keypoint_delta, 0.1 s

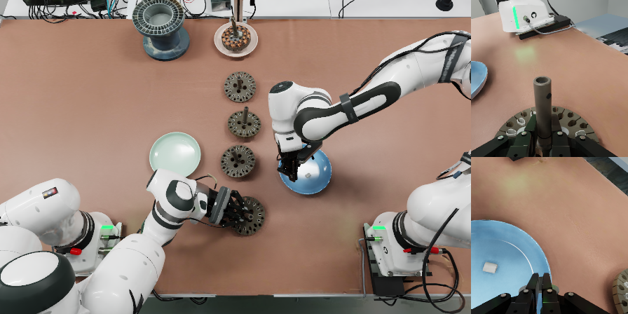R 210 970 277, 22 81 -54, -68 -26 -68, 8. L 44 987 144, 83 51 -24, -36 15 -92, 18. Camera 1043, 0 94 34, 100 0 0

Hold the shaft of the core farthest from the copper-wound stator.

R504475459467517519484519525 L500500500506497516494503484
